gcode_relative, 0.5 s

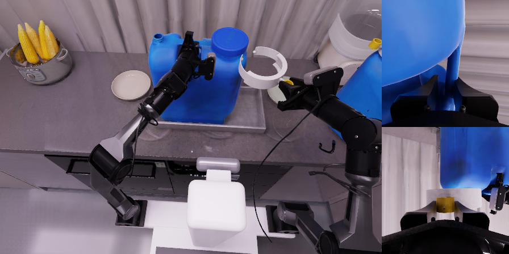R 269 -203 406, 86 41 -31, -43 90 1, 28. L 452 59 375, 95 -25 -18, 18 -4 98, 18. Camera -155 43 857, 52 3 -85, 4 -100 -1

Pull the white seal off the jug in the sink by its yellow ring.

T1 G91 G1 X-11.8 Y-6.0 Z-15.0 A0.2 B0.3 C-2.7 S0.0
T2 G91 G1 X0.4 Y2.2 Z-1.0 A0.0 B0.2 C0.5 S62.1
